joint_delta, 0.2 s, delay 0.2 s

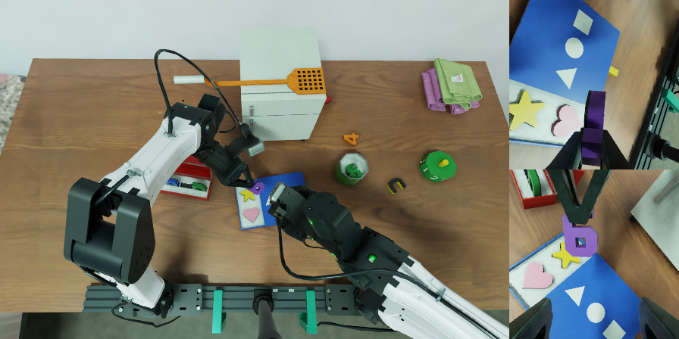R joints 47 55 33 -17 5 -18, 221 -41 170, 59 49 -64, 78 -56 29, 53. L joints -19 107 79 -67 43 35, 272 41 141, -28 -63 -73, -69 -40 61, 12. Camera 67 33 794, 34 -1 -94, 0 -100 1

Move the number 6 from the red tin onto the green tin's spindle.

R500500500500500500501 L485518487523608406492
